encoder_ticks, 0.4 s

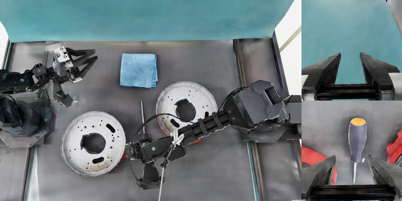R joints 20 31 -10 -13 75 -71, -116 -15 65, 24 0 -97, -8 100 -2, 54. L joints 25 -37 66 0 -30 91, 147 157 269, 42 -91 0, 0 0 -100, 33. Camera -263 -14 958, 34 -2 -94, -2 -100 1
2274,2398,1931,1900,2896,1242,54,2328,1632,2803,2047,1708,3079,33

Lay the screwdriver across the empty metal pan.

2274,2403,1920,1895,2885,1246,54,2328,1632,2803,2047,1708,3079,33
